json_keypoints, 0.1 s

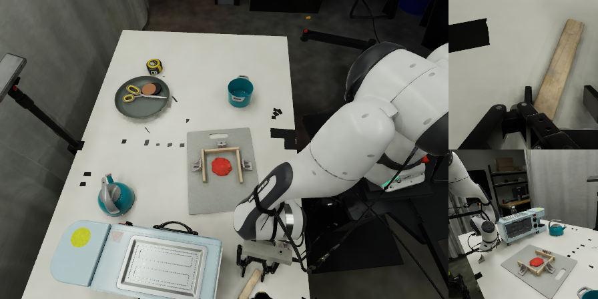R 491 313 13, 23 66 -72, 95 -30 3, 59. Camera 585 343 930, -4 -48 -88, -100 8 0
{"arm": {"points": [463.1, 233.9, 99.2, 453.0, 324.6, 11.9, 528.0, 300.8, 14.0]}}

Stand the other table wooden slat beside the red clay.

{"arm": {"points": [479.9, 222.3, 100.8, 472.1, 313.4, 15.8, 537.7, 293.2, 15.9]}}
